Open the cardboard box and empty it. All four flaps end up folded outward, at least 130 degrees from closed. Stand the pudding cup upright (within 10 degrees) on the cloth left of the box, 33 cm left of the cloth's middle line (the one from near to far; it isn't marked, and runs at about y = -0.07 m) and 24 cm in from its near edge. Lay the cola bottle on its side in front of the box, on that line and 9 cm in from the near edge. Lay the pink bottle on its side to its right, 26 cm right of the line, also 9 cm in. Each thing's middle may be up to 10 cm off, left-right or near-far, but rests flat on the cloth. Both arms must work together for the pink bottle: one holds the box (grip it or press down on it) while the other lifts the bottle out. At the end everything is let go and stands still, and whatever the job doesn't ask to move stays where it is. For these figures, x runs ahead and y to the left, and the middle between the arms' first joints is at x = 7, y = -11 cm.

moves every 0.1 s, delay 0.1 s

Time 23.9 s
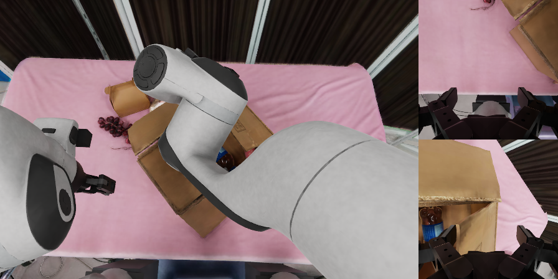C569 R515651344537586534565449556085e552551230 L440644280494600499600506501085e480583167

R525474507497502501500 L529504519498489504500
R527478509494502504500 L531503521498489504500
R528482511492502507500 L533503523498487503500
R532483515490502509500 L538504526498486504500
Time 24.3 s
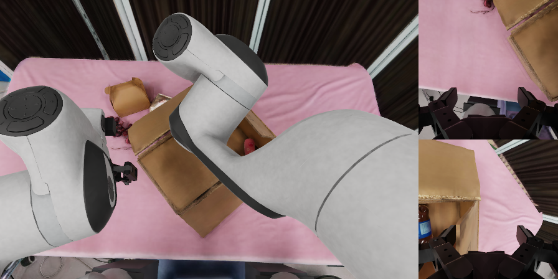C569 R524645350535588532567453557085e554551230 L449645285488599497599512511085e484582170

R526486512492502507500 L531503522498489503500
R524493513490502509500 L533503523498488503500
R522500514488501511500 L535503524498487503500
R524504518486501513500 L541504526498485504500
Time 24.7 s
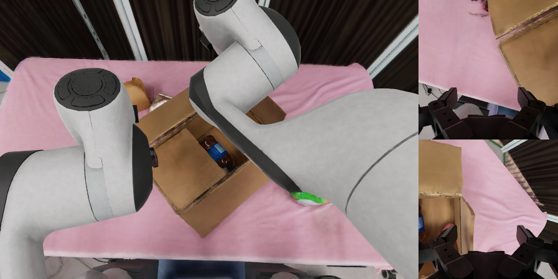C569 R533641356528592526571461559085e556551231 L458646290484598494596517521085e486580175

R517504514489501509500 L532502520498489503500
R517508516489501510500 L534502520498488503500
R516512517488501512500 L536501520497487503500
R519514519486500514500 L542501522497485504500
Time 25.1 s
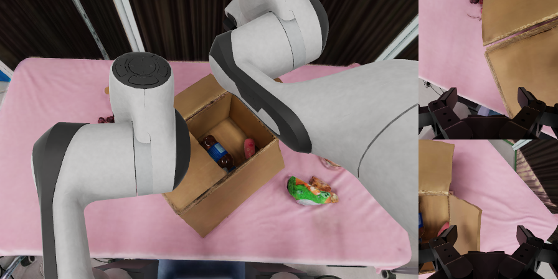C569 R541642362519597518574474562085e556553237 L467648297479597492592523531085e490579183

R514511515489500510500 L533500517497488502500
R519509516490500509500 L535499518497488502500
R520508515491500509500 L537499519497487502500
R525507516491500510500 L542499521497485503500
